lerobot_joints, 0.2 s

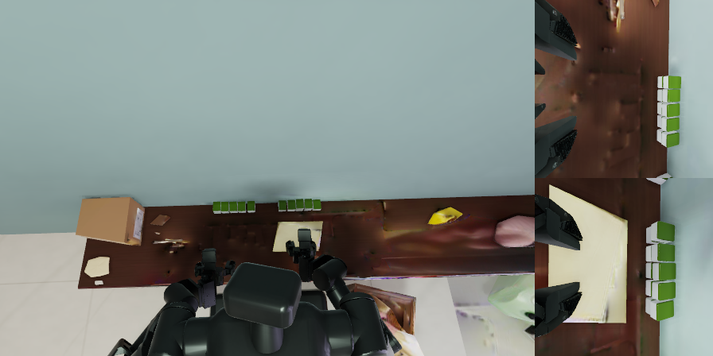R joints 17 -21 21 -121 -50 48 -48, 318 -154 15, 54 -2 -84, -3 -100 0, 52. L joints 34 43 -14 -138 64 39 52, 245 200 73, 52 -1 -85, -1 -100 0, 82. Camera 72 -7 1395, 38 -1 -93, -5 -100 -1
{"right_j1.pos": 17.1, "right_j2.pos": -21.5, "right_j3.pos": 20.8, "right_j4.pos": -120.5, "right_j5.pos": -49.9, "right_j6.pos": 48.2, "right_j7.pos": -48.0, "right_grip.pos": 63, "left_j1.pos": 34.0, "left_j2.pos": 42.8, "left_j3.pos": -14.1, "left_j4.pos": -138.4, "left_j5.pos": 63.6, "left_j6.pos": 38.9, "left_j7.pos": 52.5, "left_grip.pos": 100}

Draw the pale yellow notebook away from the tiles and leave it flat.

{"right_j1.pos": 21.4, "right_j2.pos": -22.5, "right_j3.pos": 21.8, "right_j4.pos": -122.3, "right_j5.pos": -49.1, "right_j6.pos": 46.9, "right_j7.pos": -48.2, "right_grip.pos": 61, "left_j1.pos": 34.0, "left_j2.pos": 42.8, "left_j3.pos": -14.1, "left_j4.pos": -138.4, "left_j5.pos": 63.6, "left_j6.pos": 38.9, "left_j7.pos": 52.5, "left_grip.pos": 100}
